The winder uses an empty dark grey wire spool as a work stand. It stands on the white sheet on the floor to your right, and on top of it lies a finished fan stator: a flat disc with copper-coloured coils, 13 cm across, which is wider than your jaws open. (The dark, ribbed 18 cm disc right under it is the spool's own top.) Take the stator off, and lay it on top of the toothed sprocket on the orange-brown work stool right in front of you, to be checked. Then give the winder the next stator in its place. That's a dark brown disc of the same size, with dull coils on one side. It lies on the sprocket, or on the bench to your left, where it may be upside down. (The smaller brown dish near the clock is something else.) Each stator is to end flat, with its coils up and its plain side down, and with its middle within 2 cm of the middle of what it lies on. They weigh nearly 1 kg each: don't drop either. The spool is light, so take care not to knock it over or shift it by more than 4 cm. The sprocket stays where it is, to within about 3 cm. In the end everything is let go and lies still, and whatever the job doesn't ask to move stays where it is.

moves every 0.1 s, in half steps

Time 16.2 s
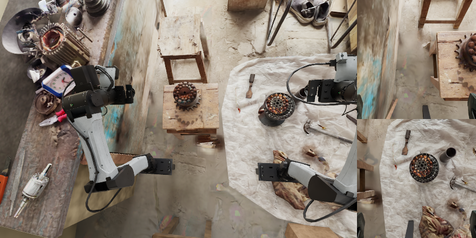C572 R592657315502587549600501494098 L413655326500586552600503495099

R505526507500494500460 L509506504500506500460
R507550516500490500460 L519512508498512500460
R513586529500482500464 L532522512498520500464
R517596542506474499485 L545528519498528500485
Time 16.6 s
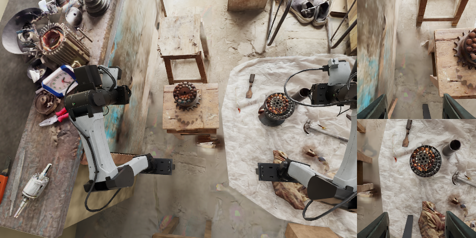C572 R593669315498590543600503498049 L415657326502587550600503491049

R521606553513468498492 L556534525498536500492
R521610563517464497500 L564534530500540498500
R523614571519462497500 L573540536500548498500
R525618576519460497500 L579546537500552498500
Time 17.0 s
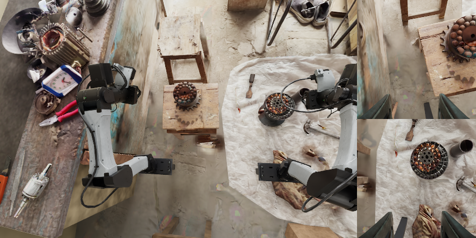C572 R596691319491591540599504512045 L425664329512588546596502471045

R526622578519460497500 L588550541500558500500
R525622576519460497500 L594552542500560500500
R525620576521460498500 L598554545500562498500
R525622574519460497500 L598556543500564498500
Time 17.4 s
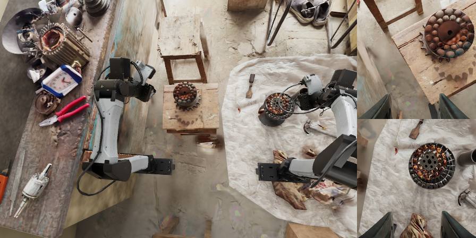C572 R600714326483591538596506528045 L439673335524589538584501445045

R525622572519460497500 L594554540500562498500
R526624570519460497500 L591550535502562498500
R524626568518460499500 L584544532502556498500
R524628566516460499500 L578538529502552498500
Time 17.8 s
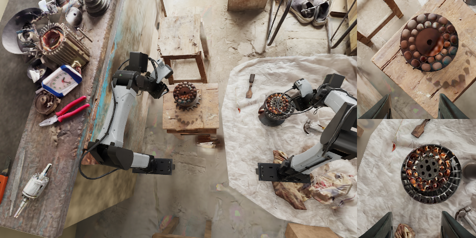C572 R603738333475591535589507545045 L452682340532591527565500424045

R524620566516462499500 L570530527502546498500
R527608572519464497500 L564520526505542497500
R524586566519468497500 L555512522505536495500
R520574555516472499500 L548510517503532494500
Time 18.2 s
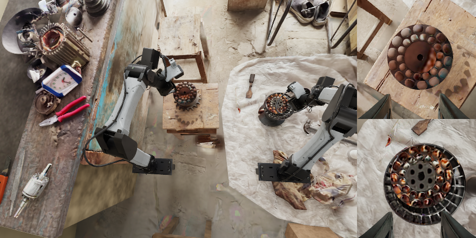C572 R607758340471590533581505558045 L461687343536591520550500413045

R510542534512480502500 L535504510503522494500
R504516521509488504500 L523498506503516494500
R498500512507492505500 L516494501503510494500
R498496510507496505500 L514494501501508494500
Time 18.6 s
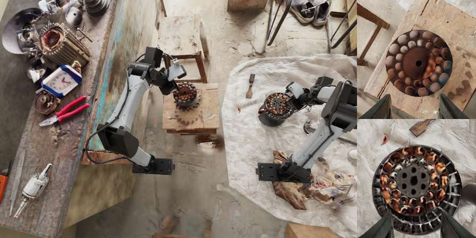C572 R608762343470589533578503563045 L463688344537591519545500411045

R498496510505496505500 L514494501501506496500
R497498508505498505500 L512494500501506496500
R497498506 L510494500501504496500
R496502499 L506498499
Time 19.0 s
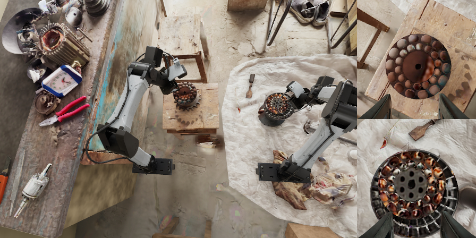C572 R608761344468588535577502564045 L464687344539590519543501410045

R496504497 L504502501
R498504498
hold
hold
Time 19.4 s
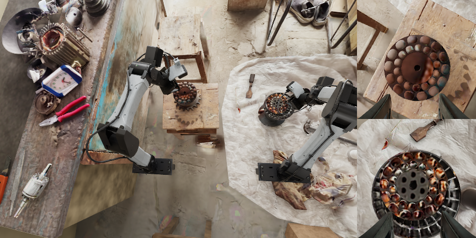C572 R608761344467588535577503564045 L465688344539590518543500410045

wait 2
R483516517491498494500 L521516510497500508500
R465534534484498487500 L541536518493500515500
R442558558474496477500 L569566531487500528500
R416576568463496471500 L579590537481494539500
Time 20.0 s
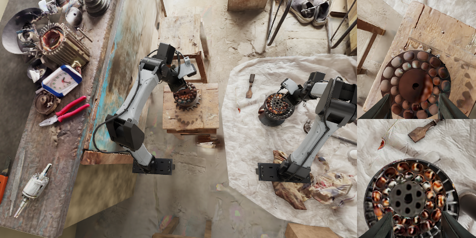C572 R602767352471591530574501567045 L475693348535593514538500407045

R417580566459500468500 L572592538480490543500
R431576552458506466500 L559588533481488545500
R461566523463510469500 L525572517484486540500
R481560503466510473500 L502560509488486534500
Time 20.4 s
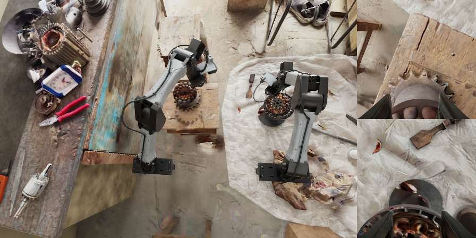C572 R588778366483597517571500571045 L490707355520598508537500407045

R499554482471510478500 L481554494489486528500
R509552475475510481500 L475552493489488526500
R507550473479508484500 L475556493490490523500
R506548477481506484500 L474560495492492521500
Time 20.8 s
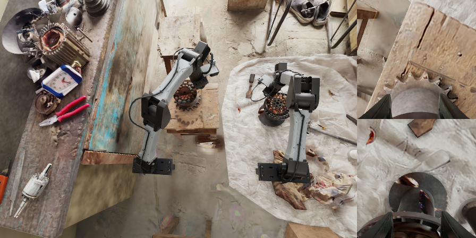C572 R589787366490599509573502568045 L490714355511599504539500408045

R509534475486504487500 L469544490493494517500
R512520468490502490500 L464530485495494513500
R519508463491502492500 L459520482496494511500
R523504462493502493500 L456508484498494510500
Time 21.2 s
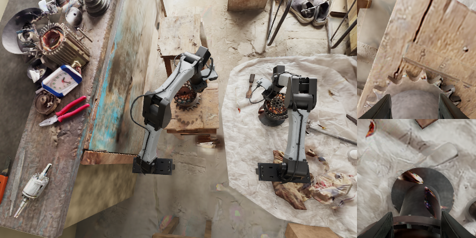C572 R589791363490599506574503568045 L488721353507600501540498408045

R532498459492502490500 L455488488503496507500
R547496446488502488500 L447480480501494508500
R558496429483502485500 L443482477498494512500
R569498415477504483500 L445484478495494513500
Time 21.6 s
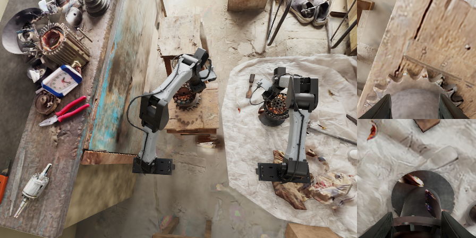C572 R589791362488599509573502568045 L487721353508600503540499408045

R573498412475504481500 L451486481494494513500
R576502408473504481500 L455488481494494513500
R579502403473506481500 L455486481494494513500
R581504401473506479500 L455488481494494513500
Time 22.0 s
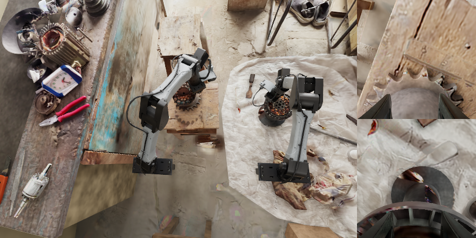C572 R592790359487599509573503568045 L486721352508600503540499408045

R579506403473504479500 L455486481494494513500
R574508406473504479500 L457488482494496511500
R567510415473504479500 L464490485496496511500
R559510421473504479500 L477494490497498508500
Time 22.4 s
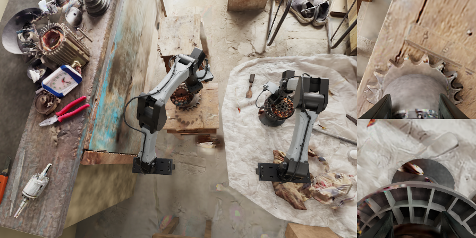C572 R595789356487599509573503568045 L482719351506600502542499409045

R555510425473504479500 L504498501
R554510427473504479500 L523504510500500502500
R554510427473504479500 L551498524
R554510427473504479500 L583504536501502494500
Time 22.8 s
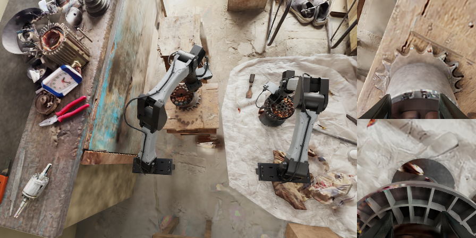C572 R595789356487599509573503568045 L482714353502600503542502409045

R555510425473504479500 L577488533505502483500
R555510425473504479500 L559470509507502473500
R554510427473504479500 L532444492509496463518
R554510427473504479500 L527414497517492450518
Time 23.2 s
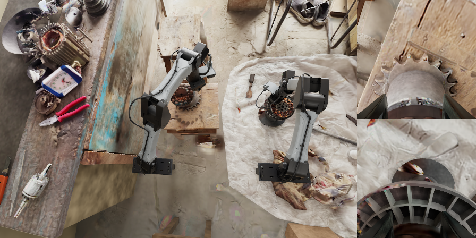C572 R595789356487599509573503568045 L484711352505600501543499410057

R538508450479502480500 L515412507526476438510
R521504473485502483500 L504430511527462432500
R502494502489502484500 L493458505520450424500
R480486531492500486500 L490470510517442418500
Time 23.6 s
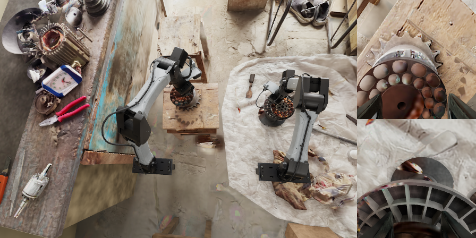C572 R596789357489599509573502568045 L472704344524597508561491421062

R481460527503500496500 L491464517515438409500
R480436509509500508500 L490450521516436403500
R496418479515506519518 L495444526512438401500
R510390488526512525518 L498448524508442400500
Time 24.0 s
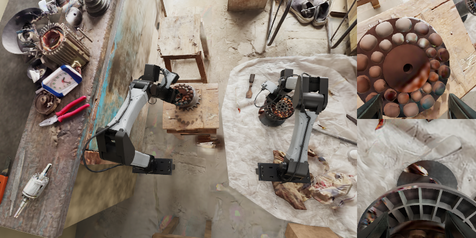C572 R593784354484598509573506568057 L459704338549585521581465452062

R536400492533530531510 L500452524501448398500
R549424489534542535500 L496454522497452398500
R555456467528556544500 L492448519492460399500
R557472447523564553500 L489444516492464401500
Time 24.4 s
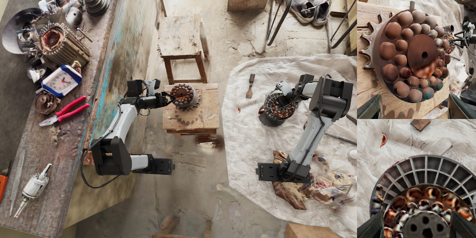C572 R602776347471592526586513550062 L451707335569564533570430488062

R558468450523568561500 L491446517493474405500
R560454462528570566500 L492454513496482410500
R557450476528566570500 L501482514501492419500
R549456477523562573500 L507510518505498428500
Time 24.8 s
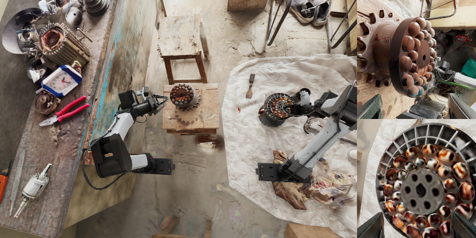C572 R614774336457577548590539517062 L446710333581540542539409513062

R538468470515556582500 L513524519509504439500
R524486458508552591500 L512516523518506448500
R519492451500546598500 L511482528531510465500
R518488448498542601500 L509464526535512476500
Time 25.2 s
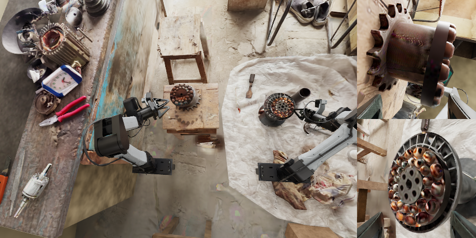C572 R624775330448555566570571497062 L446719334586526545517404522062

R513488454496534597500 L511456518535514486500
R504492454495528595500 L512456512532514492500
R487516463496518589500 L513464506528514493500
R476538473499512583500 L514470503523514494500
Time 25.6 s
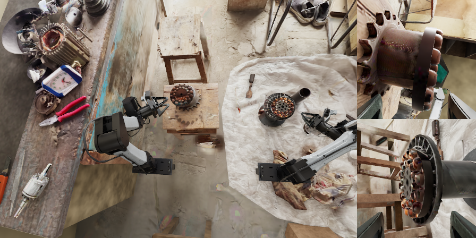C572 R632780324442532574537592489062 L446717336586521546515403517062

R467544480499506571500 L514474499521514494500
R464534483499504563500 L513478498519514495500
R470498486496504546500 L508482499517510497500
R481474492496504532500 L506484503516506501500
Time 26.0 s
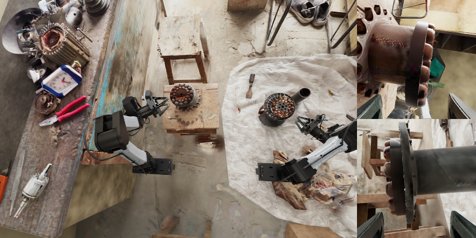C572 R628791322437517576515598490062 L447715335589516543512402513062

R487460494496502524500 L503488507514504503500
R494468499497502516500 L501492506510502502500
R496476497496500511500 L501496504506500501500
R493484495494500511500 L499498504
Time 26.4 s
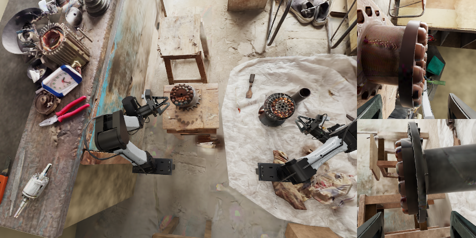C572 R628788322437514577510599490062 L448713336589514543512401507062

R493486495494500509500
R496488497497500508500
R502490500
R508492503
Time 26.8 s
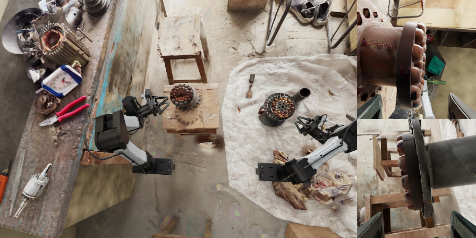C572 R626787321437513576505599488062 L448713336589514543513401506062

R507496505
R506498503
R504498503
R504500503
R504500503
R504500503
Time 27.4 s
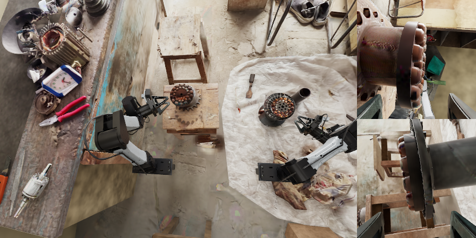C572 R627787322437513576505599488062 L448713336589514543512401507062

hold
hold
hold
R502486502494500491460
R499472504486500485460
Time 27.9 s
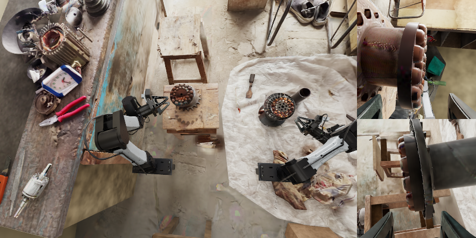C572 R626786321437514576505599486034 L447713336589515543513401507062

R500450510476498475460
R511450518470496464477
R499466536460496452489
R485488550449498448500
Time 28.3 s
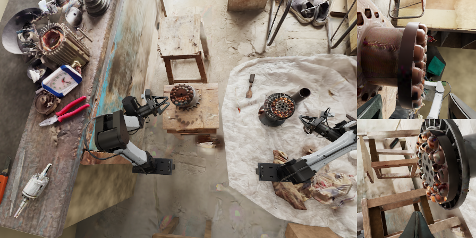C572 R624772323439533572519594472000 L447713336589515543513401507062

R463514570438500442500
R459528588431504434500
R459532598428510430500
R465528601426516425500
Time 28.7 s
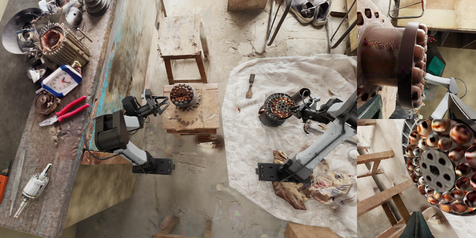C572 R610771336448570549547571448000 L447713336589515543513401507062

R473530593429520424500
R476534583427522423500
R486540566432524428500
R487546546433522433500
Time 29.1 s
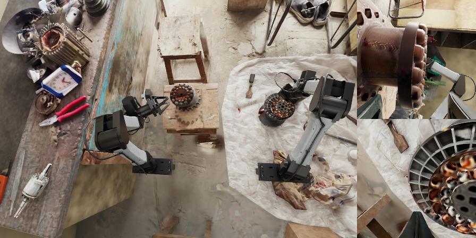C572 R601771357478594527566535433000 L447713336589515543513401507062

R488566508433522443500
R490574480432520449500
R494564466439518456500
R498548469450514460500
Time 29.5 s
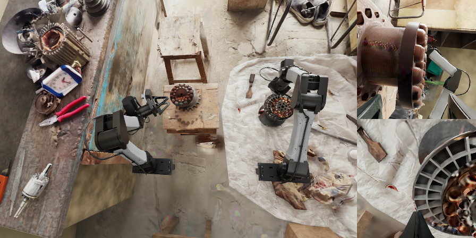C572 R596777363499600503567503426000 L447713336589515543513401507062

R504534466465512471500
R509528461473508479500
R514528460481508484500
R512530470486506487500
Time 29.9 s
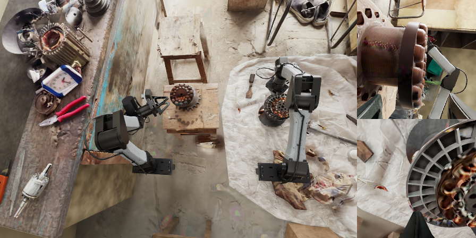C572 R595777362505600494565492424000 L447713336589515543513401507062

R512530478492504488500
R511530484494504491500
R508526487496502491500
R505518493497502493500
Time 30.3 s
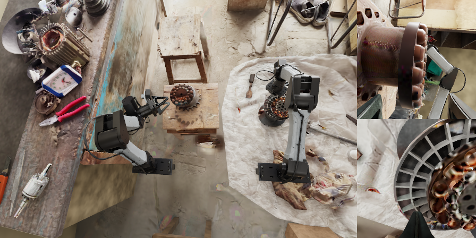C572 R596781359509599489563486424000 L447713336589515543513401507062

R504506501
R501498508
R498496510
R497496508
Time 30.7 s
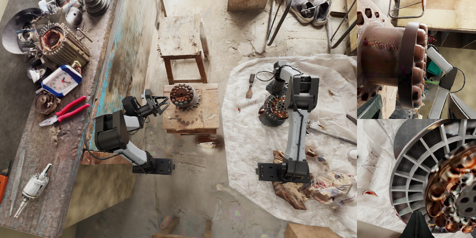C572 R597781359510599489562485423000 L447713336589515543513401507062

R497498506
R497498504
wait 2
R496514497
R495532493
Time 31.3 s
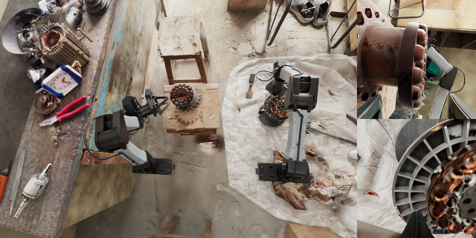C572 R597781359511599490562486423000 L447713336589515543513401507062

R495546493
R496560489
R496558487
R499548494
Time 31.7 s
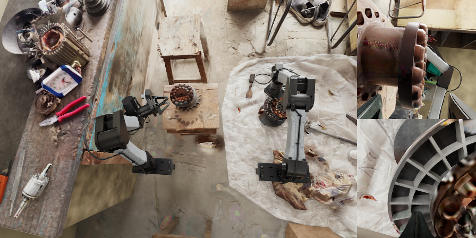C572 R596789358510599489563485424000 L447713336589515543513401507062

R502534490498500502500
R503528484496500501500
R508528469490500500500
R510534455486502499500
R514534448486502499514
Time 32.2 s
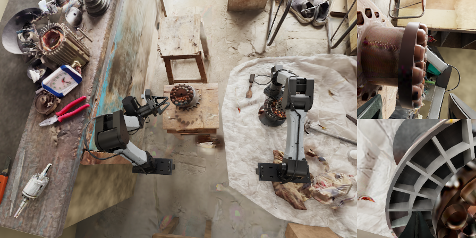C572 R596791357511599489563485424001 L447713336589515543513401507062

R515534442486500499509
R515534440486500499517
R513534439487500504510
R515532440487500504519
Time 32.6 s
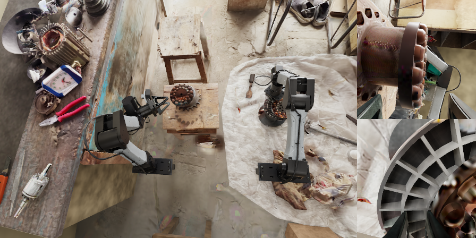C572 R597791356513599488563483424021 L447713336589515543513401507062

R517532442489500504513
R516530448489500504514
R512528457491500504508
R508520469493500505506
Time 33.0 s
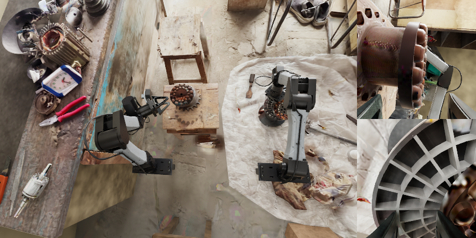C572 R598790355512599489563484424037 L447713336589515543513401507062

R506516481497500506500
R500500502503500507493
R493486525511498506493
R493474527511498506489
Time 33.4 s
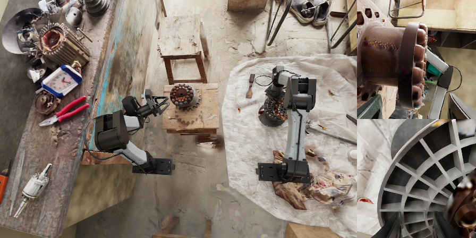C572 R597790357511599491563486423030 L447713336589515543513401507062

R493460525509498506494
R497448516505498505500
R502436509503500505500
R504434501500500502500
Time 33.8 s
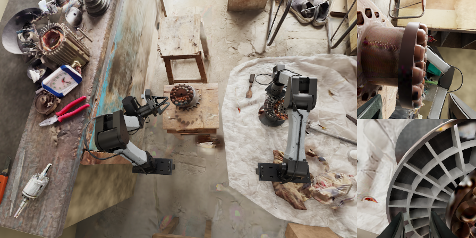C572 R597787358511599493563488423025 L447713336589515543513401507062

R504440489495500503500
R503458482493500503500
R504470476491500502500
R504476480494500501500
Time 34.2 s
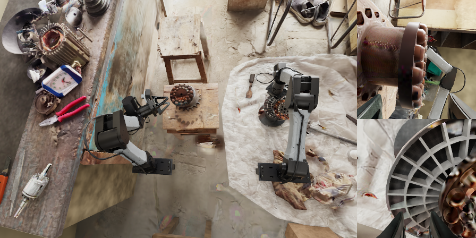C572 R597784357510599491563486423025 L448713336589515543513401507062

R504476489
R503474492
R505474497
R505474497
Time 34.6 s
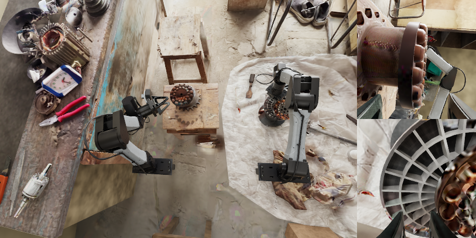C572 R597784356510599489563485424025 L448713336589515543513401507062

R506474501
R504482503
R502492500
R503502494
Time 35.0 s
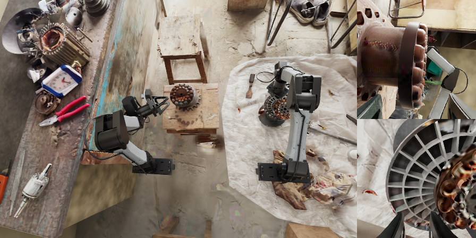C572 R597780357510599491563486423025 L448713336589515543513401507062

R501506492
R501506494
R502504498
R502504500
R502504500
R502504500
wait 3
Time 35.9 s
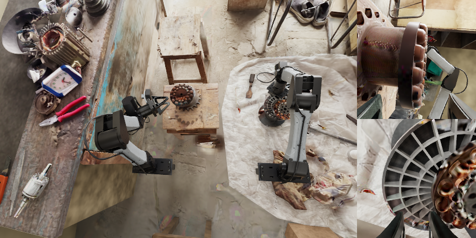C572 R597780356510599490563486424025 L448713336589515543513401507062

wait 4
R500520500
R500536498
R499552496
R499564494
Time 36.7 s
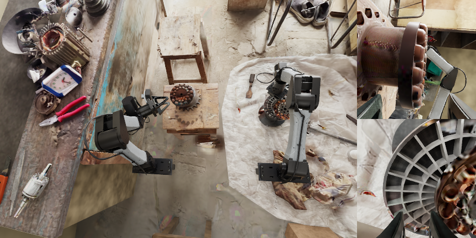C572 R597784356510599490563486424025 L448713336589515543513401507062

R499560494
R500550500
R503540492500500500500
R505536485496500499500
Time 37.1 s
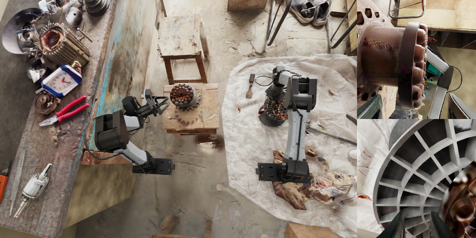C572 R597790355510599489563485424025 L448714336589515543513401507062

R508534469490500498500
R508536457486500497500
R511534453486502497506
R514534446486502497506
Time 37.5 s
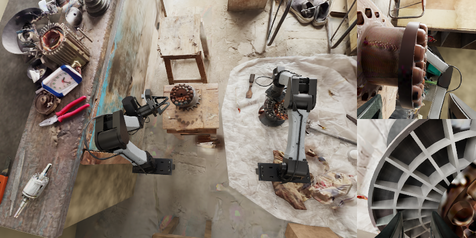C572 R598790354510599488563484424028 L448714336589515543513401507062

R516534444486502497514
R517534442488502498512
R516532448490502500513
R512530457492500499507
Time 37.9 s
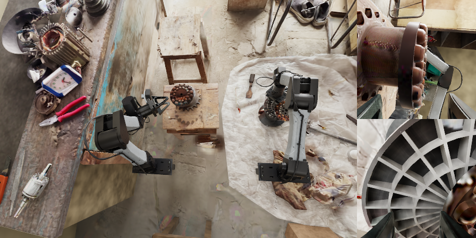C572 R599790354510599488563485424044 L448714336589515543513401507062

R511528463492500499505
R507526471494500499500
R506522479496500499500
R505516487498500500500
R498502512506500501493
